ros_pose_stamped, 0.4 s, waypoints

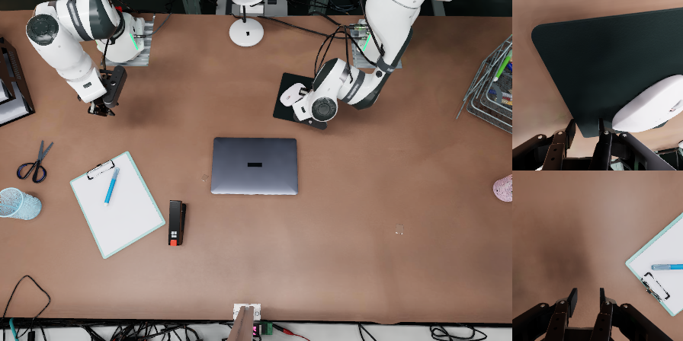R 351 -447 154, -1 0 -100, 98 -19 -1, 37. L 206 257 17, -62 12 -77, -30 -95 9, 37. Camera 858 28 1039, -31 0 -95, -1 100 0
right_pose: {position: {x: 0.3505, y: -0.4467, z: 0.1536}, orientation: {x: -0.772, y: -0.636, z: 0.002, w: 0.002}}
right_gripper: {position: 0.0367}
left_pose: {position: {x: 0.2056, y: 0.2574, z: 0.0166}, orientation: {x: -0.928, y: 0.159, z: 0.338, w: 0.007}}
left_gripper: {position: 0.0372}

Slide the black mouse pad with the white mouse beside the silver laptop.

right_pose: {position: {x: 0.3503, y: -0.4467, z: 0.1537}, orientation: {x: -0.772, y: -0.636, z: 0.002, w: 0.002}}
right_gripper: {position: 0.0375}
left_pose: {position: {x: 0.1942, y: 0.1951, z: 0.0062}, orientation: {x: -0.935, y: 0.116, z: 0.335, w: -0.017}}
left_gripper: {position: 0.0374}
